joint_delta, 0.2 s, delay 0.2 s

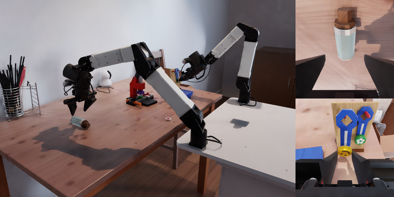R joints 9 86 37 9 14 9, 388 -279 87, 77 -11 -63, -13 -99 1, 29. L joints 15 135 121 -56 7 17, 522 429 69, 33 -2 -94, 4 100 0, 65. Camera -343 1109 502, 55 -77 -33, -81 -58 1

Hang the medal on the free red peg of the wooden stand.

R500500500500500500471 L501509485522503495501
